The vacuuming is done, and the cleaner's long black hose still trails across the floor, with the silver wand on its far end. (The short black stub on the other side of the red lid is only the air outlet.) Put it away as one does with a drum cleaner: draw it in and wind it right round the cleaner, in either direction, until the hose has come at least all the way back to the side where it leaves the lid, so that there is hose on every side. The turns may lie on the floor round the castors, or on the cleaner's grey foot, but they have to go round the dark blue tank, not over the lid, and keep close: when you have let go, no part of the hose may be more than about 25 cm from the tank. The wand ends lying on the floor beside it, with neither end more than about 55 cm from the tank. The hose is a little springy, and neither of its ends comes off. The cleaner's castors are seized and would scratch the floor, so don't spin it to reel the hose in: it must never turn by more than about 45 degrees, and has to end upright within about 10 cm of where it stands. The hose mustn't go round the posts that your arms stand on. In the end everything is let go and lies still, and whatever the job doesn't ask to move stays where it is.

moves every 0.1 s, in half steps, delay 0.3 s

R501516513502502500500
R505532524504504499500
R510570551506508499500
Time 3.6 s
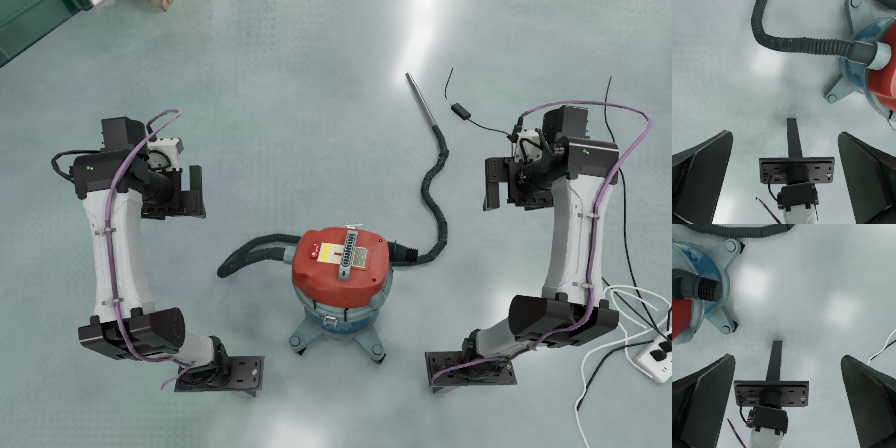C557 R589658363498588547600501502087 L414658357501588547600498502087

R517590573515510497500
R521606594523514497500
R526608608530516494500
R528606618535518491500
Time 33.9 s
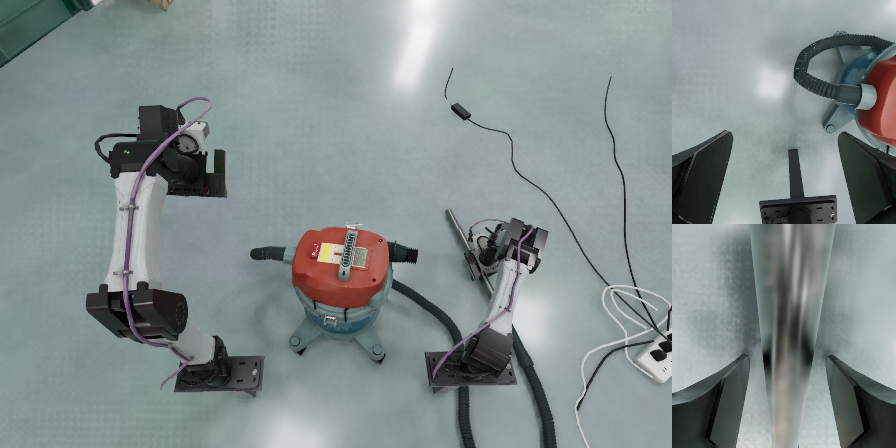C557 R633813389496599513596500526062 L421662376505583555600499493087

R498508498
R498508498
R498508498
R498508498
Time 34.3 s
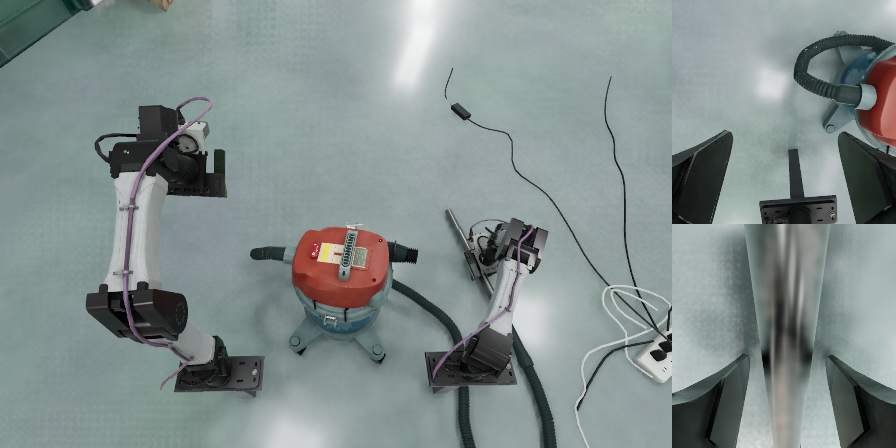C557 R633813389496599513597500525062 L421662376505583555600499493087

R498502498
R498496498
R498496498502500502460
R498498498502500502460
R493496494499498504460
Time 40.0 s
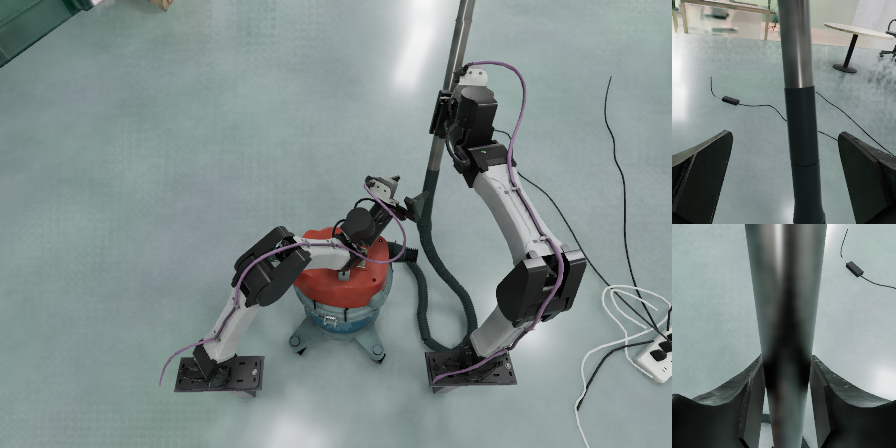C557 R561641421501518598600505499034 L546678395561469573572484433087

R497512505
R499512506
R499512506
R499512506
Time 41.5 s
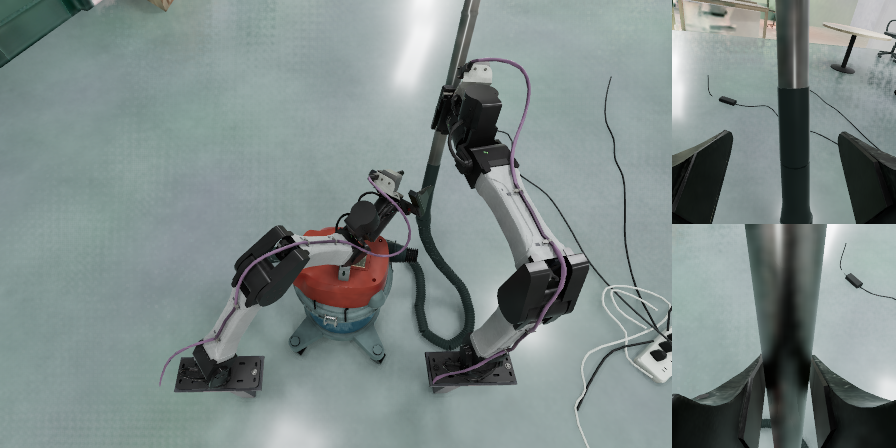C557 R561640422501516599600505499034 L551667399560467573571481432087

R498506500 L549568557481504521491
R500504498 L531562537484504517495
R500504498 L518538520489504512500
R498504498 L511520506494504507500
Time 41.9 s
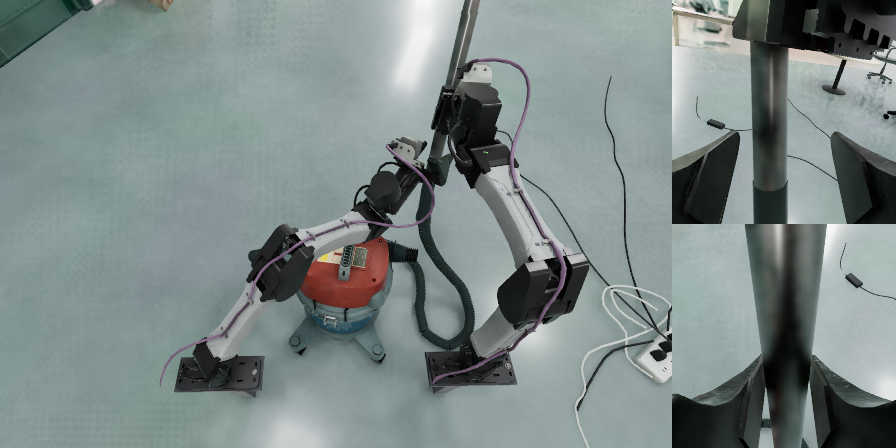C557 R561640422501516599600505499034 L561660408560467573571478432070

R500504498 L508510502497504504500
R500504498 L508508502
R500504498 L508506502
R500504498 L508506502
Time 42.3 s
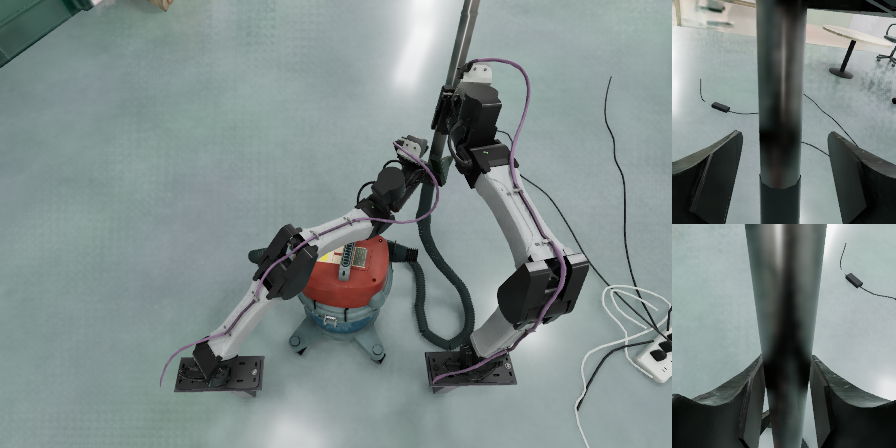C557 R561640422501516599600505499034 L562664410561472574572479434070

R500504498 L506508501
R500504498 L504510501
R500504500 L502508502
R500504498
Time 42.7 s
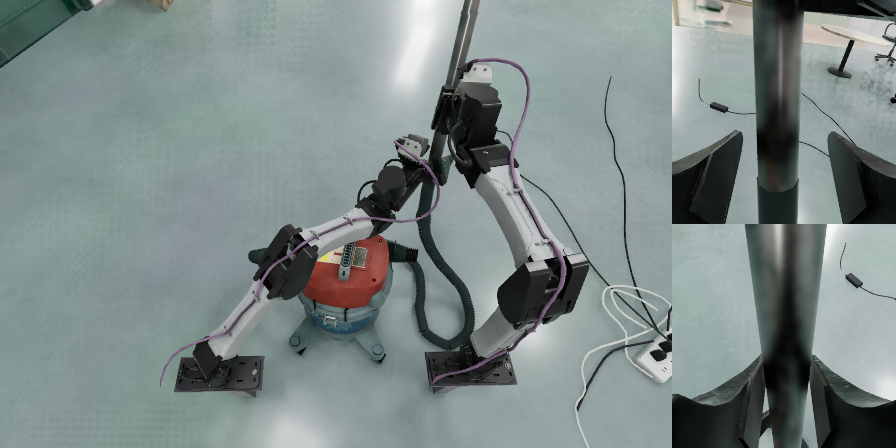C557 R561640422501516599600505499034 L563664410562473574571478433070

R500504498 L498498502
L498494502
R500504498 L498494500
L498494500
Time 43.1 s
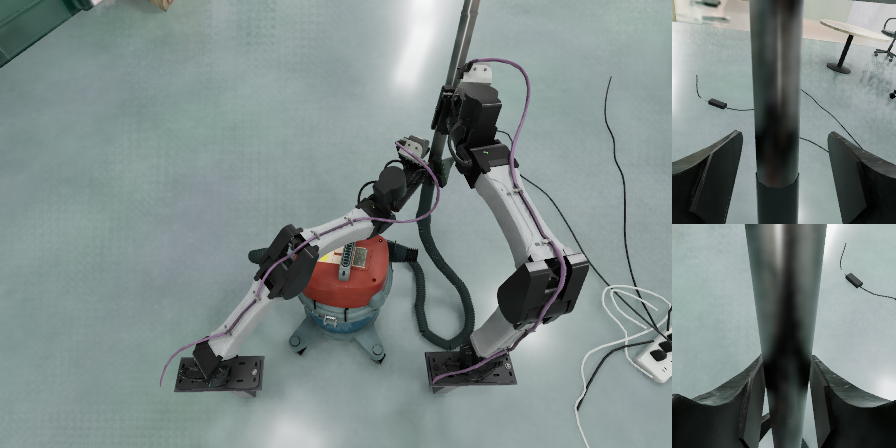C557 R561640422501516599600505499034 L563666410563474574571479432070

R500504500 L498496500
L498496500
L498496500
L500496498
hold
L502500509500500500493
L505502515500500500493
L505504515500500500487
L504516511498500502491
L505524505497502505494
L505522503497502505500
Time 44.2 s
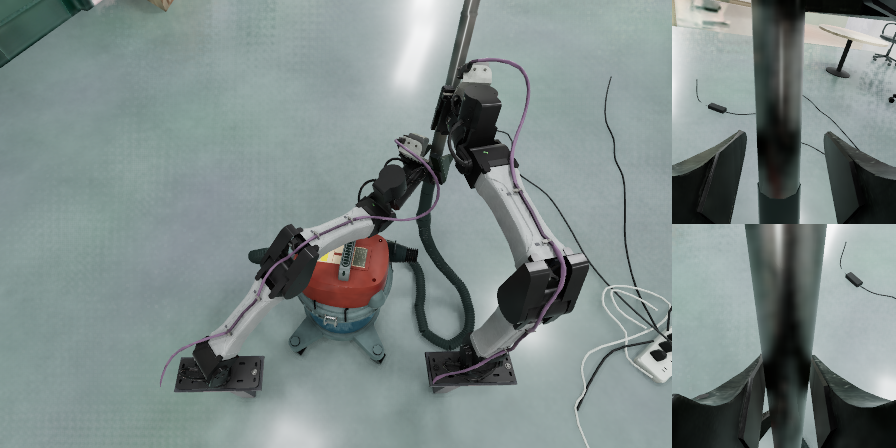C557 R561640422501516599600505499034 L563663412562471573570478432060

L506518501
L504516501
L504514503497500504460
L502510502497500504460
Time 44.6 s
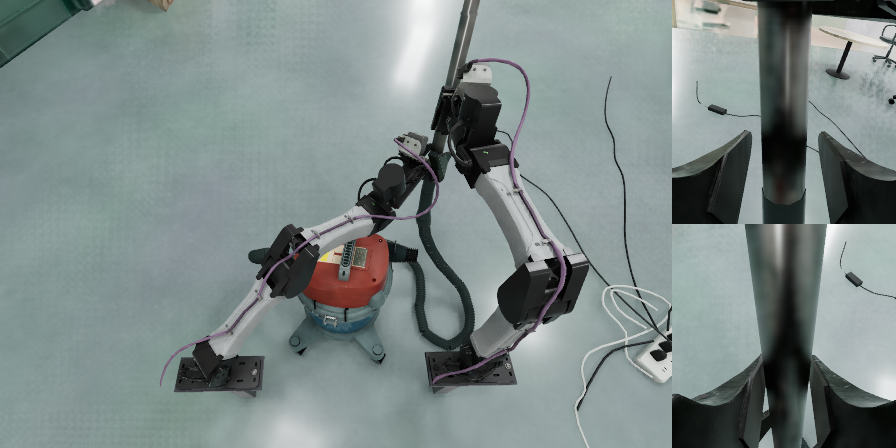C557 R561640422501516599600505499034 L563664412562472573570479432055

L505504497500500502460
R498494500 L500504498498498500460
R498496500 L500502500498498500460
R498494500
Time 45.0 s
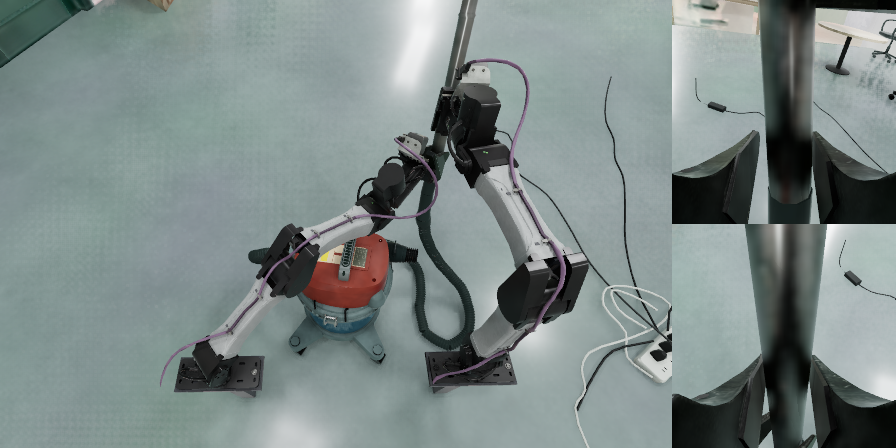C557 R561641422500517598600503499034 L563665413563473573570479432042

R500494500
R500496500
R500496500
R498496500
R500496500
R500496500
R498496500
R498496500
R498494500
R498494500
R498494500
R498494500
R498494500 L500500498
R498494500 L503500496
R498494500
R498494500
R498494500
R498494500
R498496500
R498496500
R498496500
R498496500
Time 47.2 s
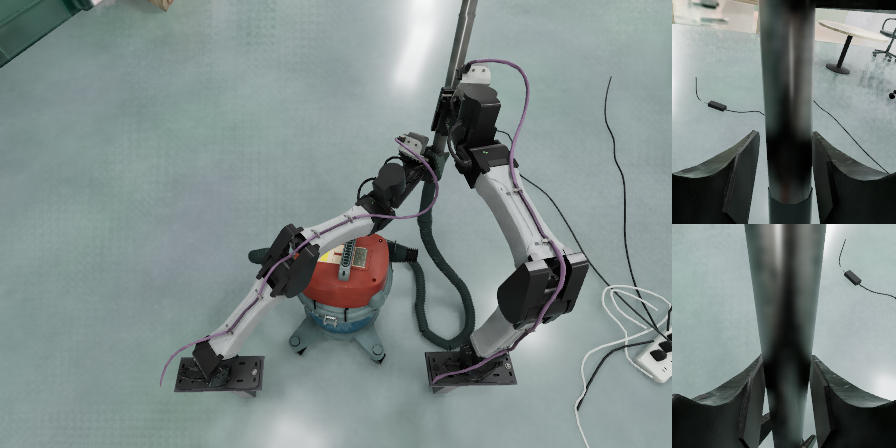C557 R562641422501517598600504499034 L564666413563473573570479432042

R500496500
R498496500
R498496500
R500496500
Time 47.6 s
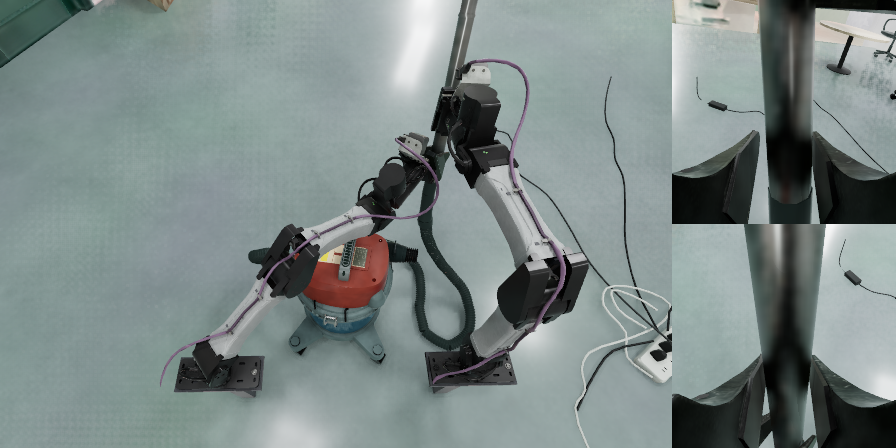C557 R562641422501517598600504499034 L564666413563473573570479432042

R500496500
R498496500 L500500500500500500514
R500496500 L500500500500500500510
R500496500 L500500500500500500508
R504498499502498492490 L506498493
R504500499501498488490 L510496490505508503500
R504500499501498488490 L510496490505508503500
R506500499501498488490 L510496490506508501500
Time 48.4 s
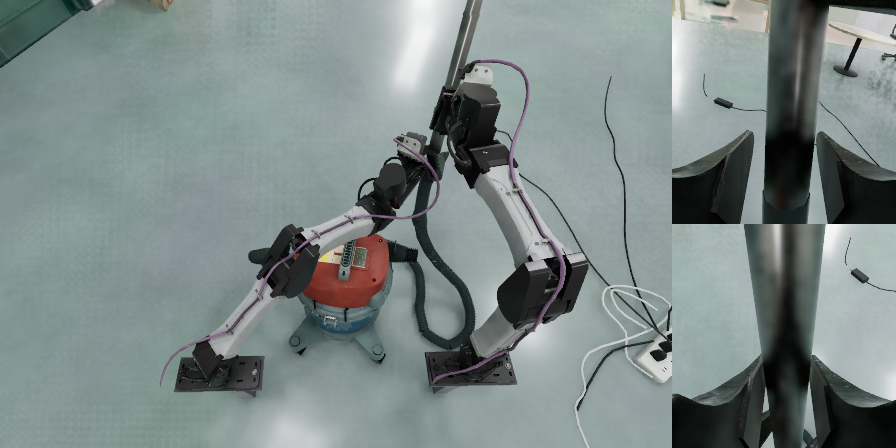C557 R561641422501517599599510498034 L562666414559475576573477436051

R504500499500498490490 L504486493504506501500
R504502499500498492490 L496476497504506501500
R504500499 L494478499
R504500499 L494478499
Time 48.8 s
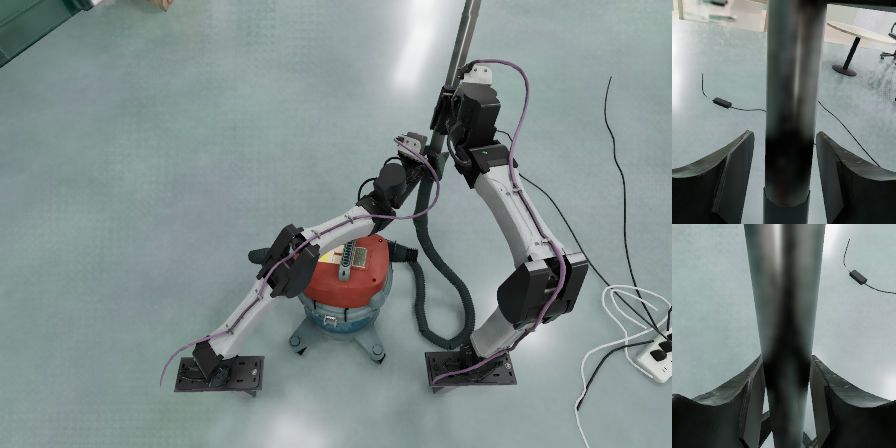C557 R561640422501516599600507498034 L563666414561475575572477434051

R505500497 L495476497504502499460
L494476499504500499460
L492476500502500498460
R504500499 L489474502502498498460
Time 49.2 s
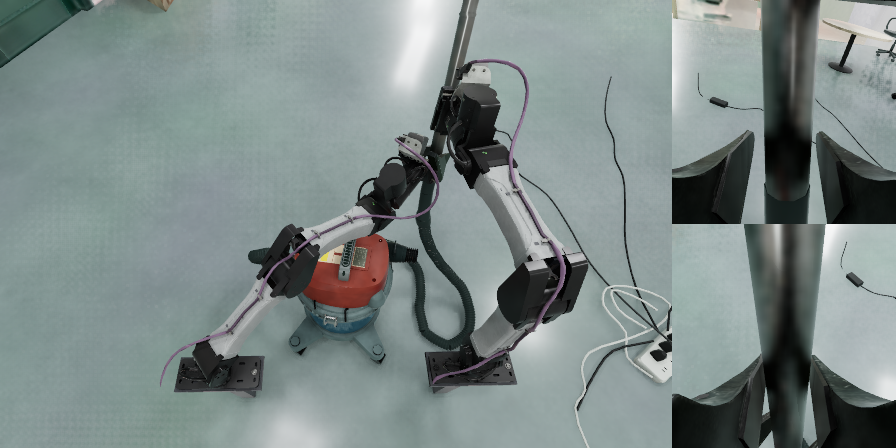C557 R561641422500516599600504499034 L563667413563475574571479433043

R504498499 L492476500502498498460
R502498498 L492476498
L494476499
L492476498
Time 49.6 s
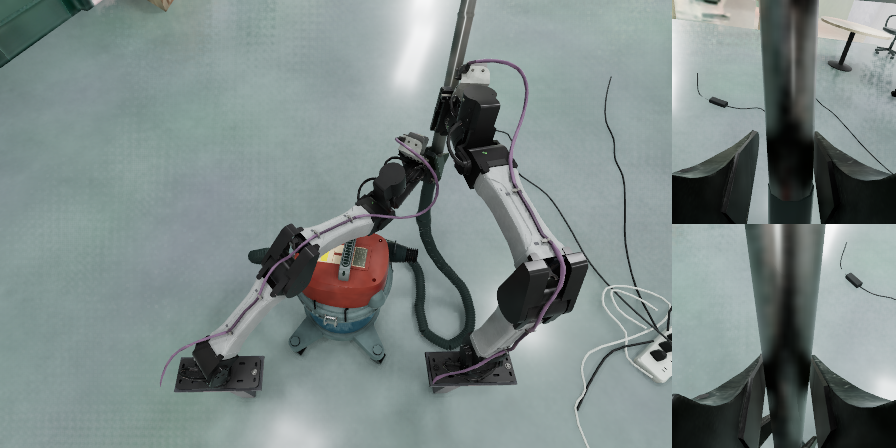C557 R561641422500516599600504499034 L563667413563475574571479432043

L494478499
L495478497
L495478497
L495480497
L494480499
L496482499
L496482499
L496484499
R500504500 L496486499
